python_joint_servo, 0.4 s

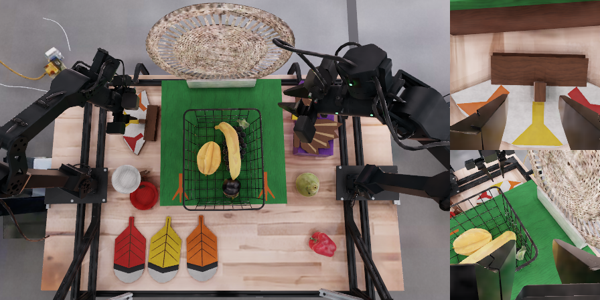R joints -37 78 95 -58 -13 -2, 188 -145 362, 25 72 -65, 89 -43 -12, 27. L joints 64 89 61 -55 18 67, 234 286 104, -4 -32 -95, -100 7 1, 38. Camera -2 -3 920, 13 -1 -99, 0 -100 1
right.servo_j([-0.652, 1.368, 1.653, -1.005, -0.234, -0.039])
right.gripper.move(0.027)
left.servo_j([1.123, 1.558, 1.058, -0.956, 0.320, 1.169])
left.gripper.move(0.038)

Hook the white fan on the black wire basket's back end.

right.servo_j([-0.693, 1.382, 1.669, -1.013, -0.294, -0.120])
left.servo_j([1.103, 1.560, 1.028, -0.934, 0.286, 1.154])
